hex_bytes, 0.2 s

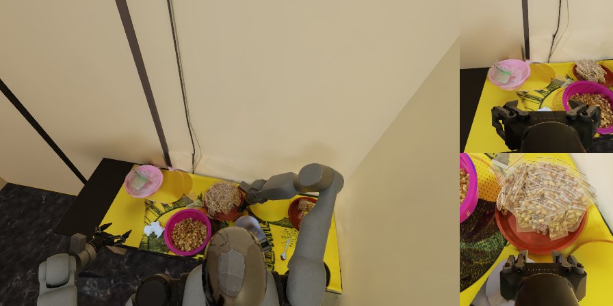R 89 1221 588, -24 96 15, 59 2 81, 49. L -459 1015 396, 27 60 75, 95 -3 -32, 102. Camera 1304, 2 77 63, 100 -2 0

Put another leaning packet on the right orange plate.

96770688381C8D8812842800800800800800800000
